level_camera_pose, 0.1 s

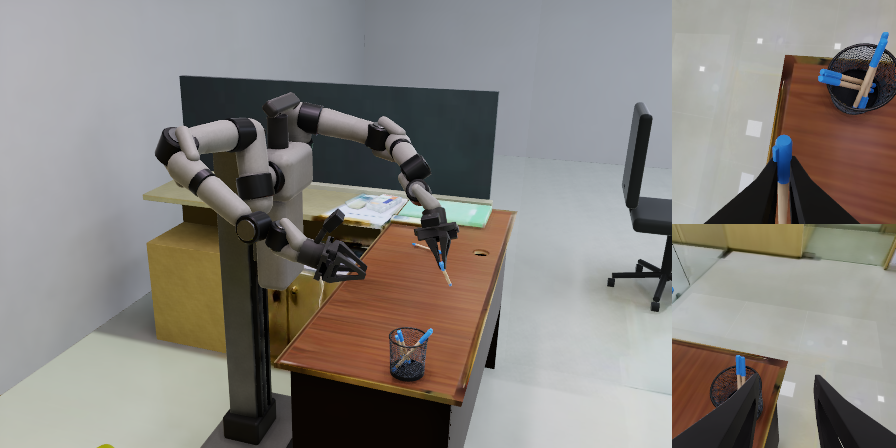R 53 558 1238, 94 32 -11, -12 0 -99, 35. L 254 613 1400, 11 82 -57, -95 26 18, 7. Base. Camera 857, 0 34 94, 100 0 0
R513639559594532489488500401035 L563653600511582443405526518007 B500500500

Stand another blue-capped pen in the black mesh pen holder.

R513640559594532489488500401035 L553652594501582443402511516000
